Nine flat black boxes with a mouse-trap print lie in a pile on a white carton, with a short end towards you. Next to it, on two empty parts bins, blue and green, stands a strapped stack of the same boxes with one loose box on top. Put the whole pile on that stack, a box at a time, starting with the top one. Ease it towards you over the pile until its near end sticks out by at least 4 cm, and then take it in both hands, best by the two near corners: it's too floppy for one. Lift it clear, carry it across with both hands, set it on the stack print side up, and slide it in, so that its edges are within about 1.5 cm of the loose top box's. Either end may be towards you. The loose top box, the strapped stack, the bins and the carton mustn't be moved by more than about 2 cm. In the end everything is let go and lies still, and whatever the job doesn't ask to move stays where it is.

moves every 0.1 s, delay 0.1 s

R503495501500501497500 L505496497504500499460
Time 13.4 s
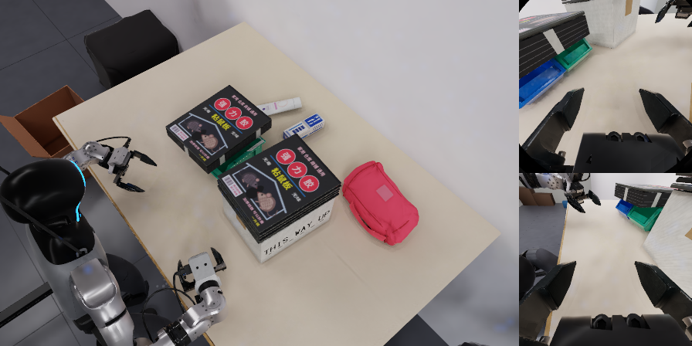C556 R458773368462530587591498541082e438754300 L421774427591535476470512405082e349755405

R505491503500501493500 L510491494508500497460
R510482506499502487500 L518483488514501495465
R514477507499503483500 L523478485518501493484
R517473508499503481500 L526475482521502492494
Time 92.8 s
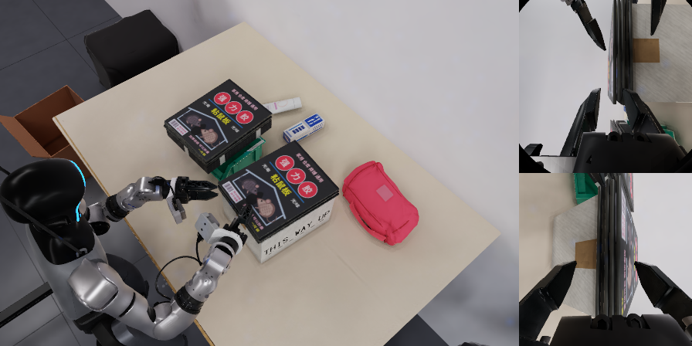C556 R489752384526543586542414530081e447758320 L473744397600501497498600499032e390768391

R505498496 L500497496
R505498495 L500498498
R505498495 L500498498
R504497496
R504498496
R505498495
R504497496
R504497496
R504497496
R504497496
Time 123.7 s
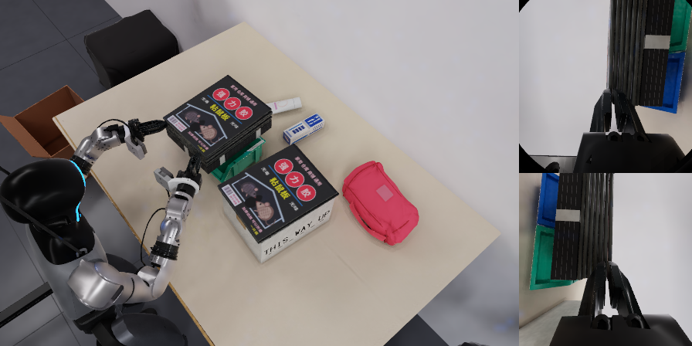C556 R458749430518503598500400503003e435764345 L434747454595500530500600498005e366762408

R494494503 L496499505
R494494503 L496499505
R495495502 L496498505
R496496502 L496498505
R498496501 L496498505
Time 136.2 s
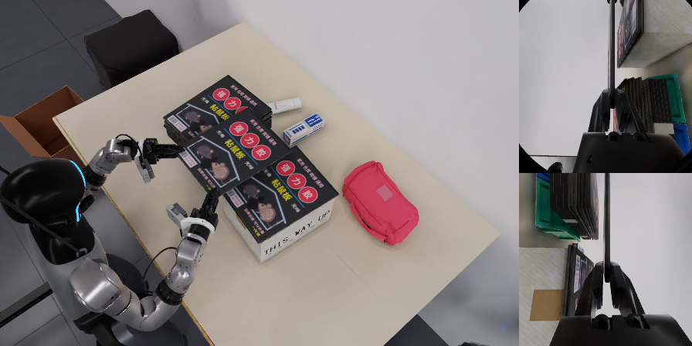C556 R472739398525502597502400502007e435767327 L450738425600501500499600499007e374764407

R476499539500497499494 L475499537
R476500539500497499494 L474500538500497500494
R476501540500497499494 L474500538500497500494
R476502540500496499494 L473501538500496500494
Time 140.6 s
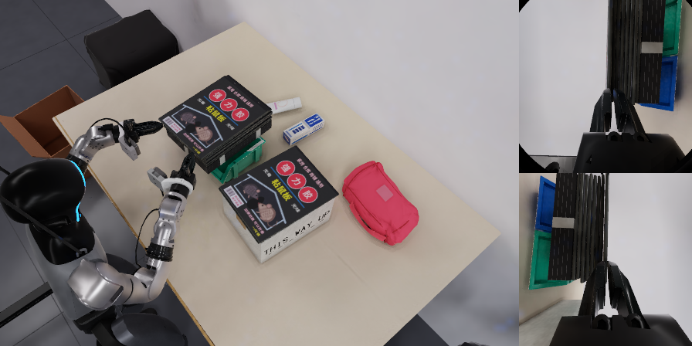C556 R455745428518502598499400502003e432765344 L432746452597501525500600498005e364762408

R504500508 L503497511500494500500
R503500506 L502498510501495500500
R500500504 L501497508501496500500
R498500503 L499497506
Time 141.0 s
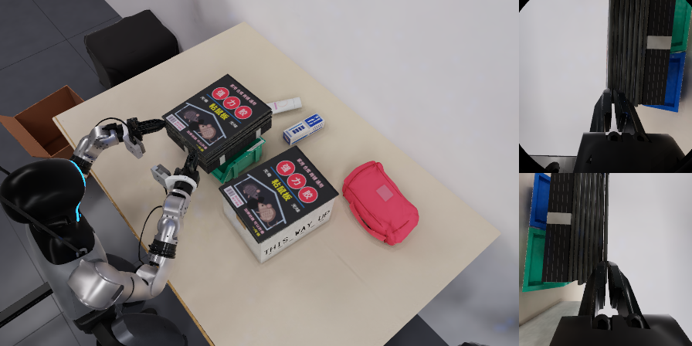C556 R457745430518502598500400502003e434764346 L434745454595501530500600498005e366762408

R498500502 L498497505
R498500502 L497497504
R497500502 L497497504
R498500502 L497497504
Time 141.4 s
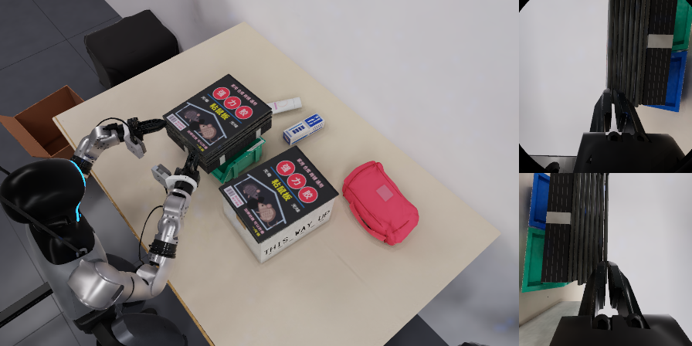C556 R457745431518502598500400502003e434764346 L434746454595501531500600498005e367762408

R498500502 L497497505
R498500502 L497497505
R497500502 L497497504
R497500502 L497497504
R498500502 L497497504
R498500502 L497497504
R498500502 L497497504
R498500501 L498498503
R497500501 L499499502
R498500501
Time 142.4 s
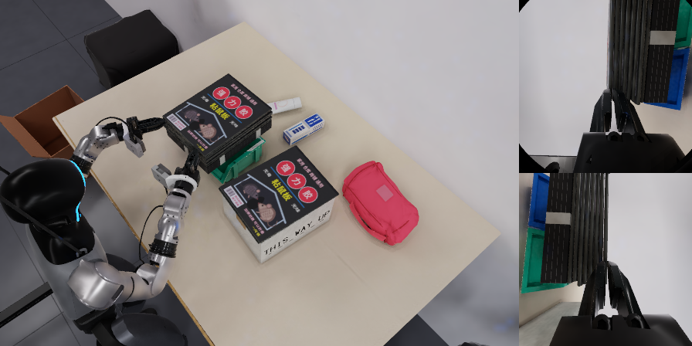C556 R457745431518502598500400502003e434764346 L434745455595501532500600499005e367762408

R498500501
R498500501
R498500501
R498500501
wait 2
R499498500
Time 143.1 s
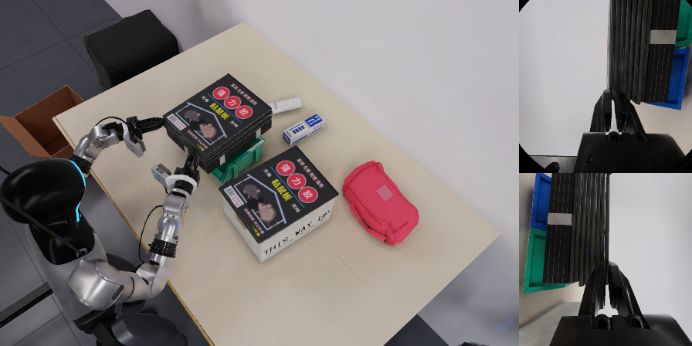C556 R457746431518503598500400503003e434764346 L434745455595501532500600499005e366762408

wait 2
R492498493 L493498493
R486497485 L487497485
R491498475499501502540 L494497471500503500528
R502498470497503503540 L505498463500506499528
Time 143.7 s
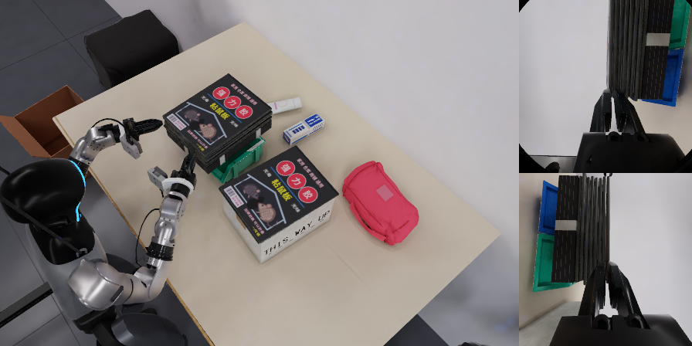C556 R454746428517503598502400503010e432765344 L431745453595501532499600498010e365763406

R507500475497503503540 L509499468500506499517
R511501475497503505540 L514503467500506500500
R514504473496503506533 L518505465501506501500
R518505469495504506517 L521506460501507502500
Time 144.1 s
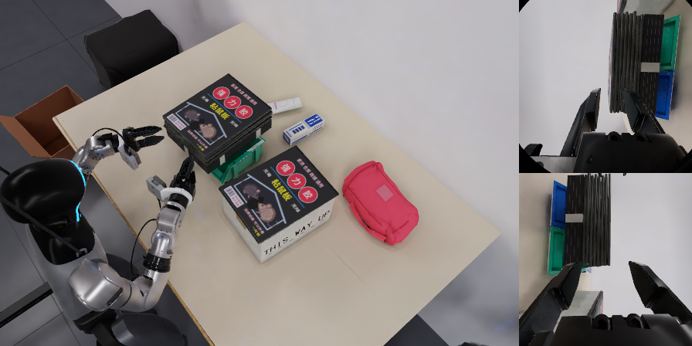C556 R456747419520509598507401508071e431767338 L434744442596499526502600498032e365766401

R513503478497503504500 L515505471501506502500
R514503478497503505500 L516505471500506502500
R516505476496504506500 L519507468500506502500
R521507470495504507500 L524506461500507501500
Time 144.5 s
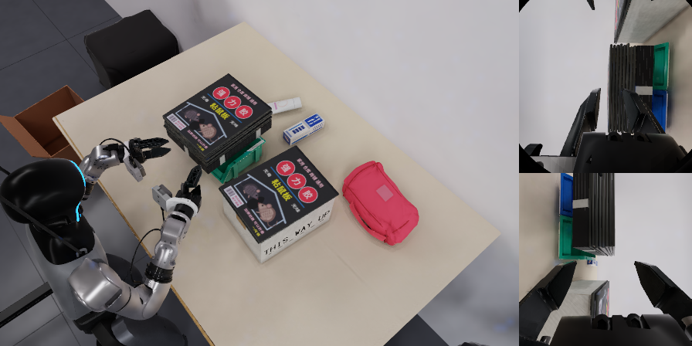C556 R461748411523515596514402512081e432768333 L440745432598499520501600499032e368768397

R515504479496503505500 L518504472501505501500
R516505479496503505500 L519504471501506501500
R518506477495504506500 L522504468501506501500
R523507471495505507500 L527504461500508501500
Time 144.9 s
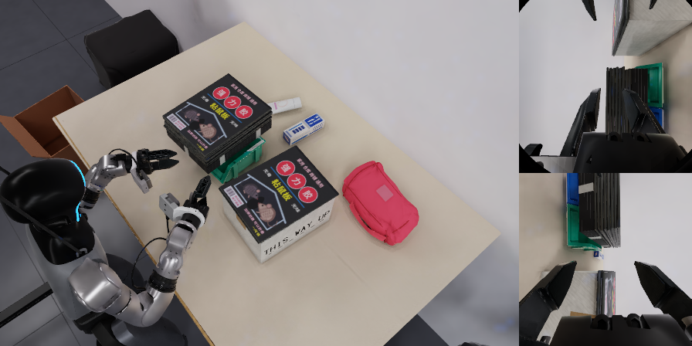C556 R466750404525522594521404517081e434767329 L446746423599500515500600499032e372770392

R517505479496504505500 L519503471501506501500
R518505478496503505500 L520503471501506501500
R520506476495503505500 L523503467501507500500
R517506480496503504500e507495486 L519501472500506500500e506500496
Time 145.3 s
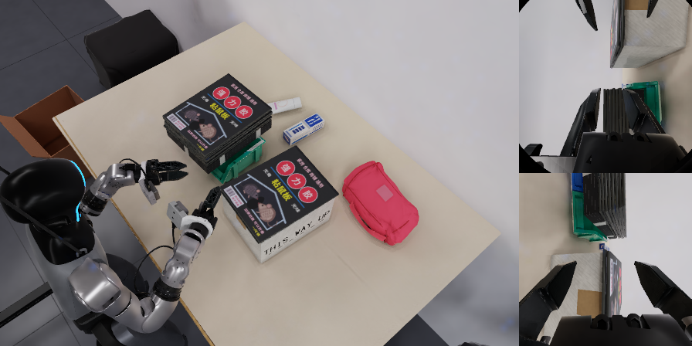C556 R471752397526527593527406520081e435767326 L452747415599501510499600499032e376770389

R518507480496504505500 L519503471500506501500
R513506485497503504500 L514502478500505500500
R510505488498503503500e503497493 L510500482499504499500e504500497
R514506488497503504500 L514502482500504500500
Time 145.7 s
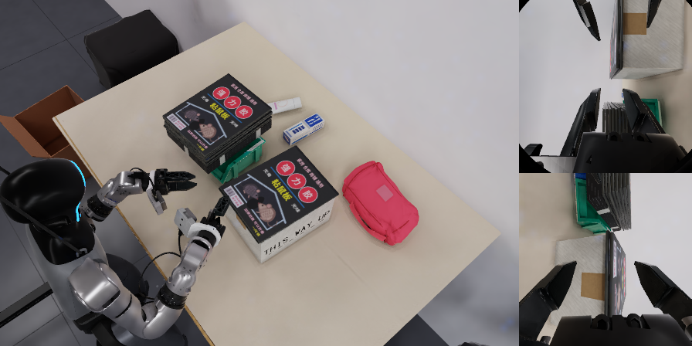C556 R476753391527532591532408524081e438765322 L458748407600501504499600499032e379770388

R521507484495504504500 L521501478500505500500
R519505487496503503500e508494494 L518501481500505500500e511499499
R517504488498503503500 L516502482500505500500
R516503489498503503500 L515501482500504500500
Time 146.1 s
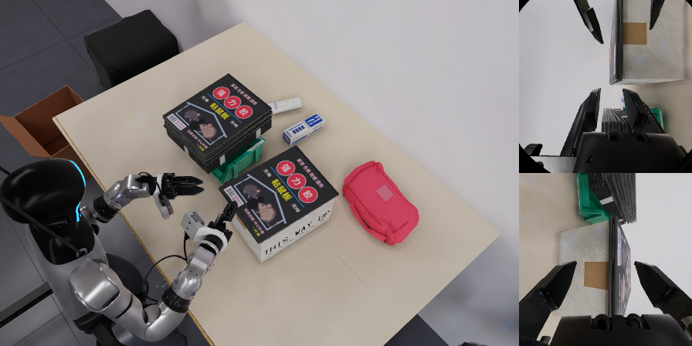C556 R481755388527537589536410526081e440763320 L463748404600501501499600499032e382770388

R517503487497503503500 L516501481500504499500
R516502490497502502500 L514501483500504500500
R511502492e505496497 L509500487500503500500e505499502
R511502493 L509498488
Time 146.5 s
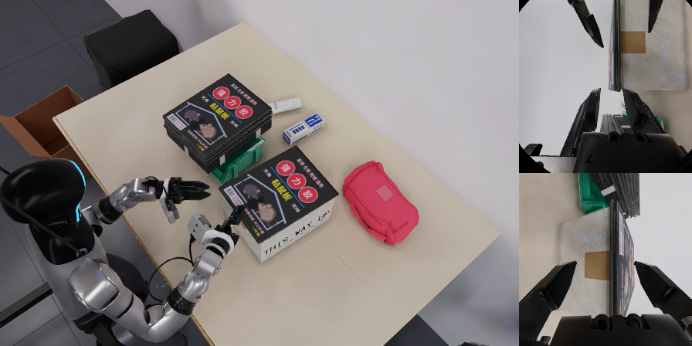C556 R485756386527540588540413528081e442762319 L468749400600501498499600500032e385770388

R510501493499502500500 L508499489500503499500
R512501493499503501500 L510498488500503499500
R512499494499503501500 L509499488500503499500
R510499494e504496498 L507499490e504499501
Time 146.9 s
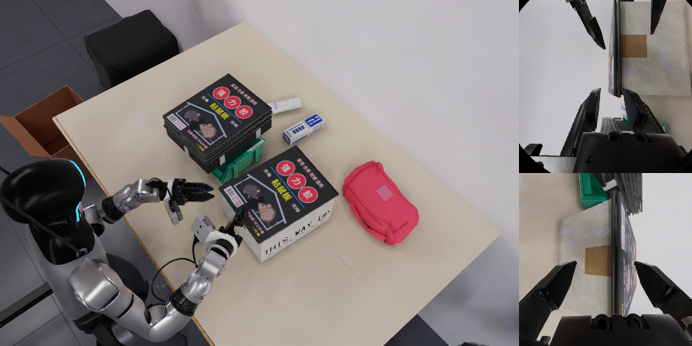C556 R487757385527542587541414529081e443761319 L471749399600501497499600499032e386769389

R510500493 L507498489500503499500
R510500494 L507498489500503499500
R509499494 L505498489499503499500
R507498495 L503498491
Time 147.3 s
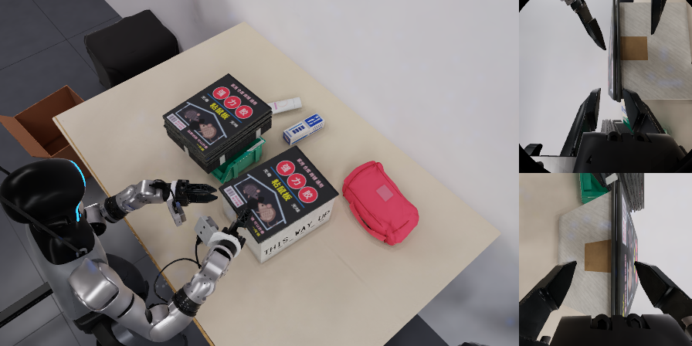C556 R489758384526543586543414529081e444760319 L472750398600501496499600500032e388769390

R505497495 L502497491
R505497496 L502496491
R505497496 L501496491
R505498496 L501496491
R505498496 L501496491
R505497496 L501496491
R505498495 L501496491
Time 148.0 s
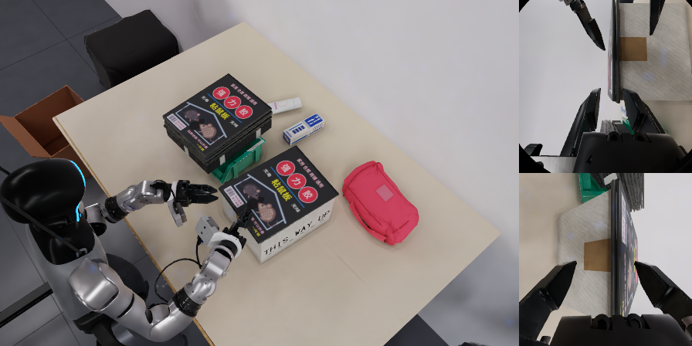C556 R489758384526543587542414529081e444760319 L473750398600501496499600499032e388769390

R505498495 L501497493
R505498496 L501497496
R505498496 L500498498
R505498496
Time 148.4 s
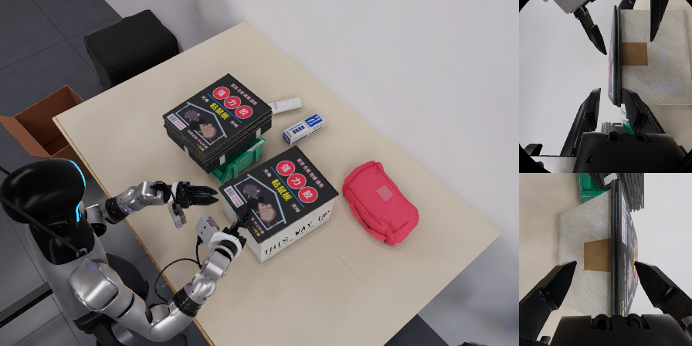C556 R489758384526543587542414529081e444760319 L473750396600501495499600499032e388769390

R505498495
R505498495
R504498496
R503498497
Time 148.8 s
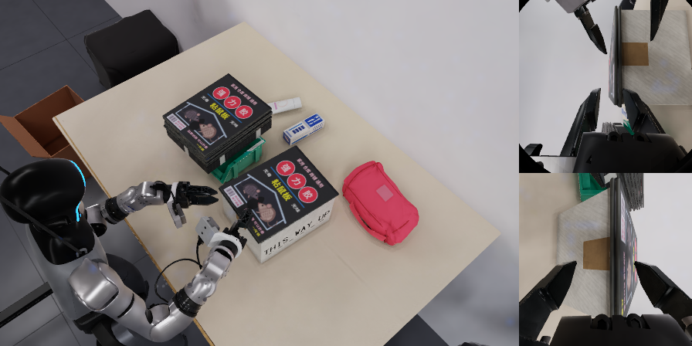C556 R489757384527543586542414529081e445760319 L473749396600501495499600499032e388769390

R503499497
R502499498
R502499498
R502499498
R502499498
R502499498
R502500498
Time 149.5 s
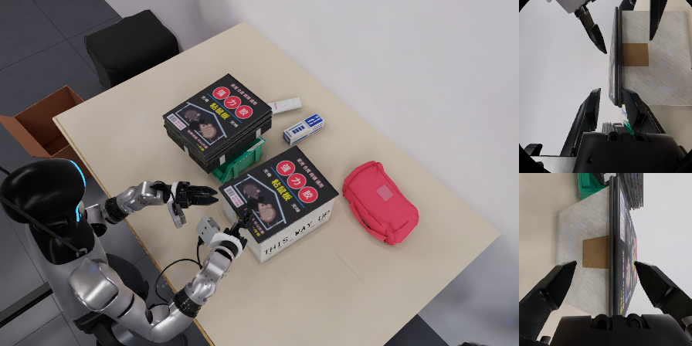C556 R490757384528542586542414529081e445760319 L473749396600500494500600499032e388769390

hold
hold
R501506500 L502501501
R502511501 L504501503
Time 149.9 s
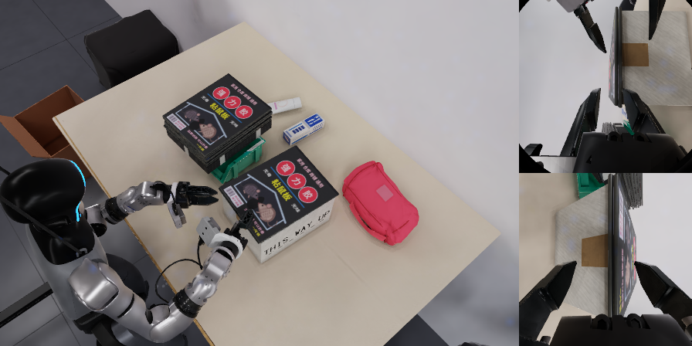C556 R490757383528542586542414528081e445760319 L473749396600500494500600499032e388769390

R502516501 L506501504
R502518502 L507502505
R493513497 L504502505
R485508492 L502502504
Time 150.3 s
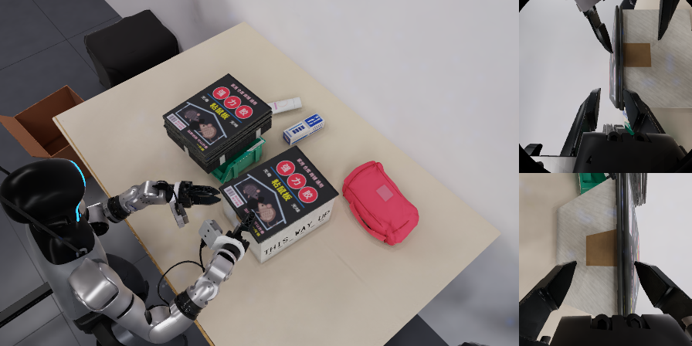C556 R491760384528541587542413527081e443761318 L475749396600500494500600500032e390768390

R474505484 L500501503
R469504480497500501500 L500501502
R469504482497500502500 L500501502
R473504485 L500501502
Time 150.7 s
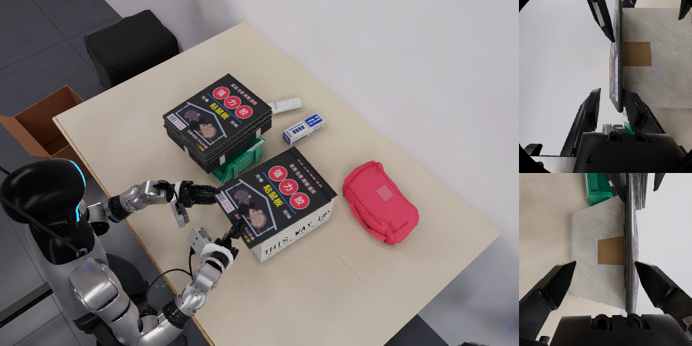C556 R485761379530540587540412527082e438763314 L475749397600500494500600500032e390768391

R486492489500499499500 L500501502
R496481491503499496500 L500501502
R505475492506499491500 L499501502
R509475491508498488500 L498502501
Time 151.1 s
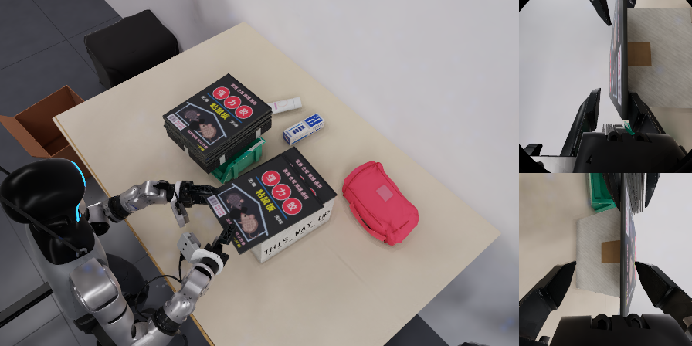C556 R480757374530539587539412526082e434763310 L475749397600500494500600500032e390768391

R513483489511498484460 L495503499500501500500
R515493487512498484460 L492503498
R511500490508498488465 L493501498
R509502491506499490484 L494500498
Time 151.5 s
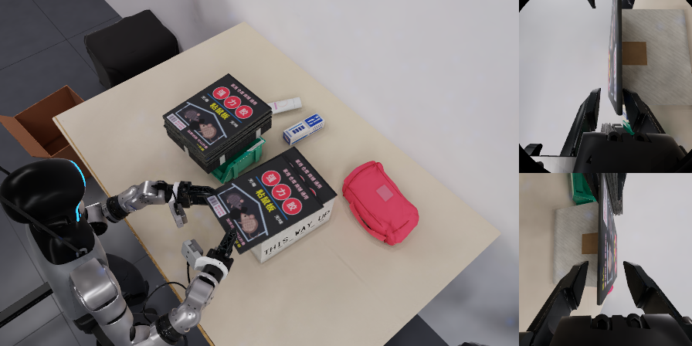C556 R484751371534521592522403514044e434762308 L473750397600501493499600500032e388769391

R508503492505499491494 L495501498500501500500
R508503492505499492500 L495502498
R507504493504499493500 L496501498
R505502495503499494500 L496501498
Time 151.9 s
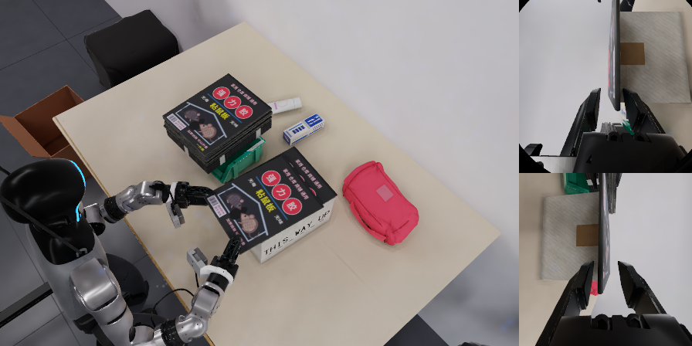C556 R487751369534511593511401507033e434762308 L472750396600501493499600500032e387769390

R505503495503500494500 L496501498500502500500
R506502494503500494500 L496502498
R506502494503500494500 L496502498
R503503497502499496467 L497501499499500500468
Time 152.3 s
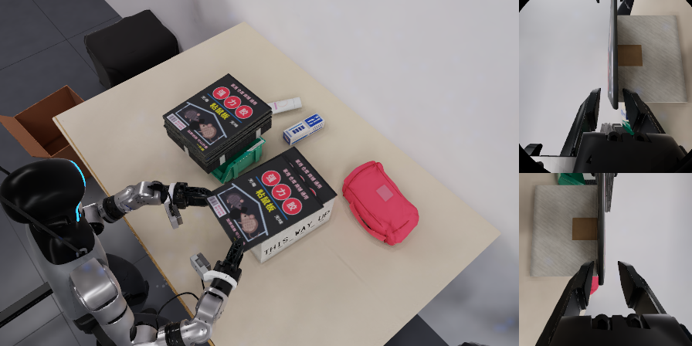C556 R489751367535503594504400502033e435762308 L471751396600501491499600500032e386769390

R501502498500499498467 L498500499500500500468
R500502499500500500481 L499500499500500500481
R500500499500500500494 L499500499500500500494
R500500500500500500494 L499500500500500500494
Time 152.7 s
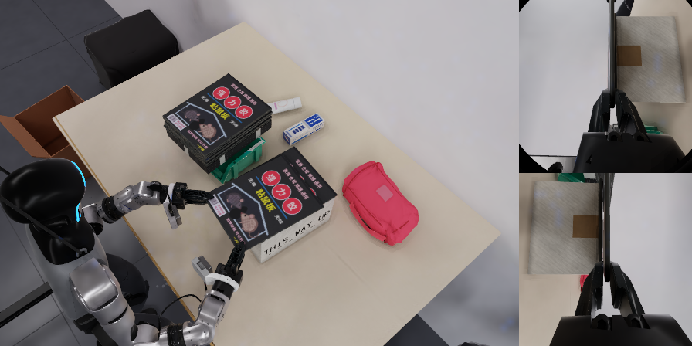C556 R490752366534502594501400501007e435762308 L470751396600501491499600500007e385769390

R500500500500500500494 L499500500500500500494
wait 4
R498490502 L498490502
R497480504 L497480504
R491471516500499499494 L489472515500499499494
R484469527500498500494 L482471525500498499494
R480475535501497500494 L477474532500497499494
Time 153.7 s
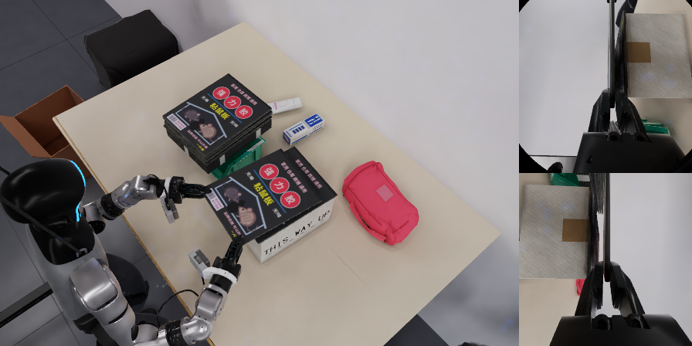C556 R489747368534502594501400502007e436761308 L469746397600501492499600499007e386769392

R480480535501497501494 L477479533
R480484535 L478483533500497500494
R479488536500497500494 L477487534
R478492537 L476491535499497500494
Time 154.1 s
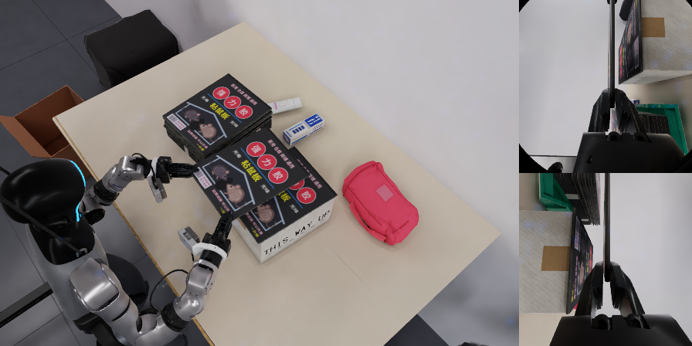C556 R481738381530502595501400501007e437764316 L460738410600500495500600499007e383767400

R478494538500497499494 L476494536499497500494
R477497538499497499494 L476498536499496500494
R477499539500496499494 L476499537499496500494
R476499539500496499494 L475500537499497500494
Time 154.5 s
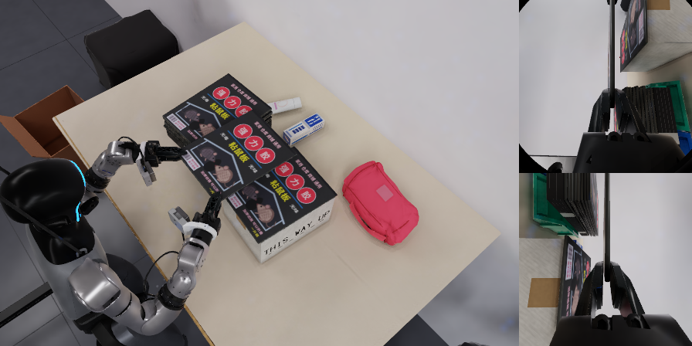C556 R475736392527502596501400501007e437766324 L453736420600501499499600499007e378765405

R475500539500496499494 L475500538499497500494
R475500540500496499494 L474500538499496499494
R475501540500496499494 L474501539500496499494
R475501540500496499494 L474500539500496499494
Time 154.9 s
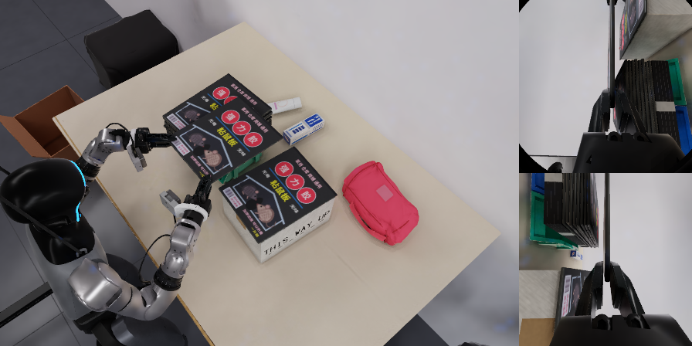C556 R467737406523502597502400502007e435766334 L444736433600501502499600499007e370762410

R474501540500496499494 L473501539500496499494
R474502540500496499494 L473502539500496499494
R474503540500496498494 L473503538500496499494
R474504539501496498494 L473504538500496499494
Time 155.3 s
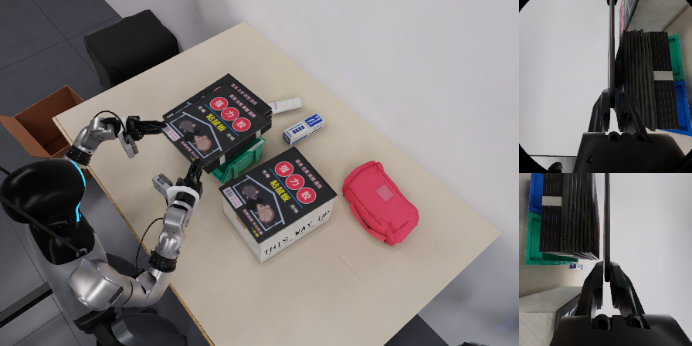C556 R460738419520503598502400502007e433766342 L436738445600501506499600498007e366758414

R480508528501497498494 L480508527500497499494
R486512516501497498494 L487512516
R491507507501498498540 L493508508501498499540
R493502504501499499540 L495503506501498499540
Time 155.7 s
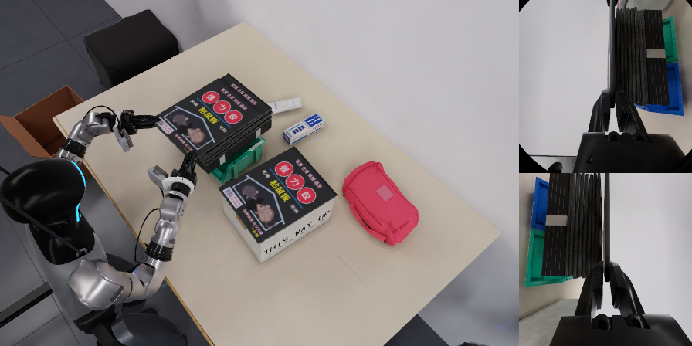C556 R456742427518503598502400502012e431765346 L431742452600501507499600498011e364755416

R493499503501499499530 L496499507501497499538
R493499503500499499509 L496498507500497499518
R493498503 L496497506500498499506
R493498503 L495497506
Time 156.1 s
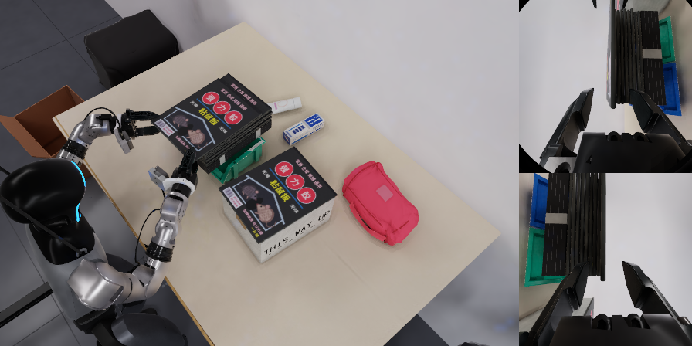C556 R456743427519502598501400501045e431765346 L431743452600501507499600498053e364756416

R492498504 L495496506
R492498504 L496496507
R483499496 L488497499
R483499496e497503493 L488496498e488500494
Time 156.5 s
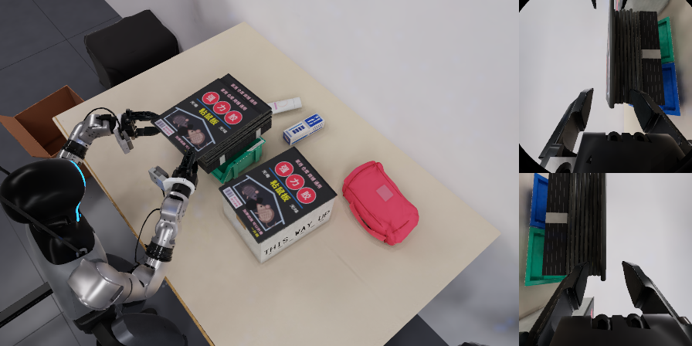C556 R456743427519502598501400502045e430765345 L431743451600502506498600498054e364756415

R476497491 L482495492
R481496495e498503492 L487493497e489501494
R476496490 L483494491
R481497494e495503493 L487493497e491501493
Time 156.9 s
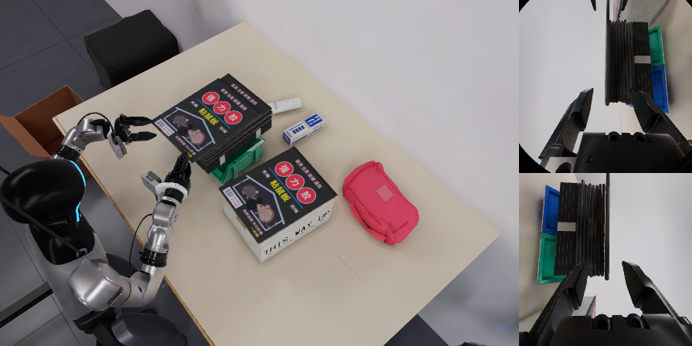C556 R451744424519503598501400502045e428767342 L426744447600502506498600498054e359757412

R477497490 L482496492
R481497495501499499461 L487494497501498499460
R487497497501499499461 L490495500501498499460
R491496501501499499475 L496494504501498499466
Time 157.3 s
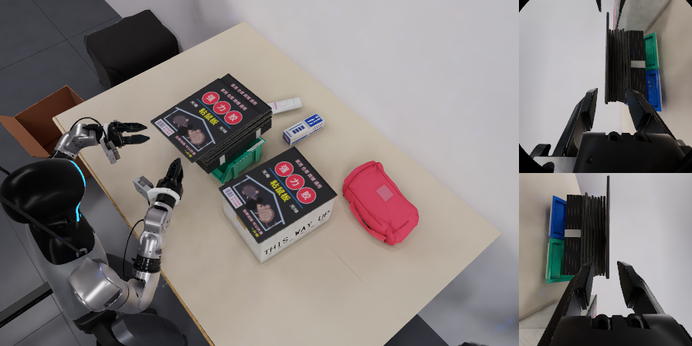C556 R447744421518502598501400502021e426768338 L423744444600501506499600498031e356758408

R493496501501499500495 L496496505501498499486
R494496501 L496496505
R494497501 L495496506
R493497501 L496496506
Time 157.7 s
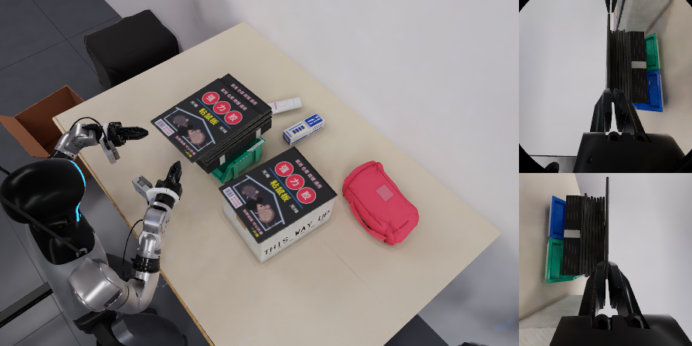C556 R447744420519502598501400502003e426768339 L423744444600501506499600498004e356758408

R493497502 L496497506
R499497507 L502497512500494499500
R506498513 L508497518500490499500
R512498518 L513498522500486500500
R512499518 L514499521500487501500
R510500516 L512500520501488502500
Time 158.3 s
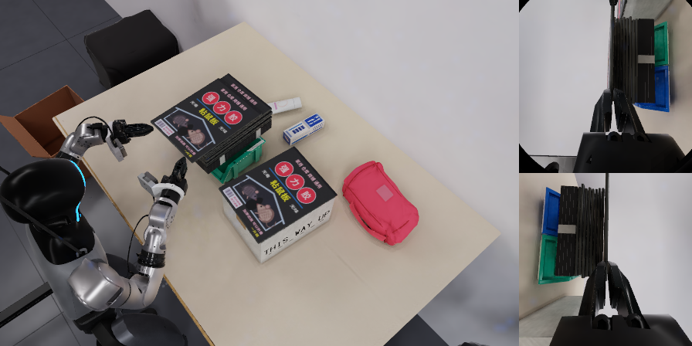C556 R451743424519502598499400502003e429767341 L427743447599499515501600498004e360760409

R507500513 L509500518501490502500
R502499509 L504501513500492501500
R500499508 L503501511500494501500
R500498508 L503500510500494501500
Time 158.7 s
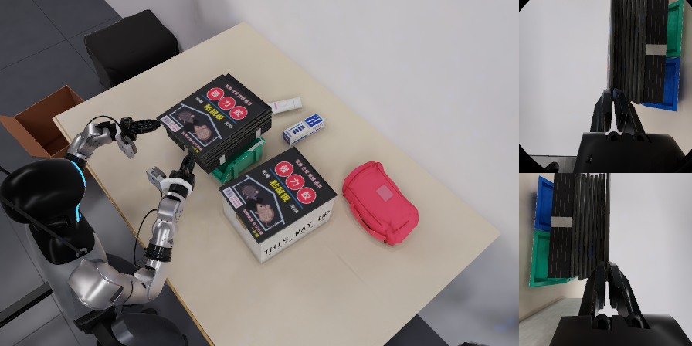C556 R455744427520502598500400502003e432765344 L431743451597500523500600498004e364761409

R500497509 L504499511501494500500
R500497509 L503499511500494500500
R500497508 L503499511501494500500
R500497507 L502499510501495500500
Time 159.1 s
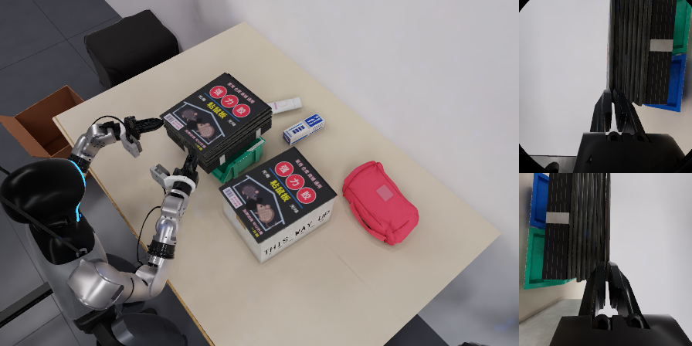C556 R457744429520502598501400502003e434764346 L433743453596501528500600498004e366762409

R497497505 L501499508501496500500
R496497504 L499498506
R495497503 L498498506
R494497503 L497498505
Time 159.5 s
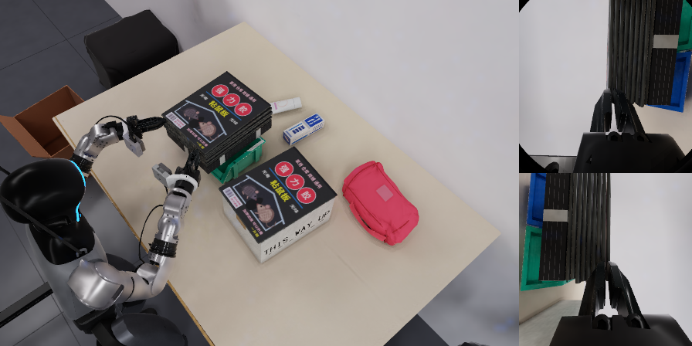C556 R458744430519503598501400502003e434763346 L434743454595501530500600499004e367762409

R494496503 L497498505
R494496503 L497498505
R494496503 L497498505
R494496503 L498498505
R494496503 L497498505
R495498502 L497498504
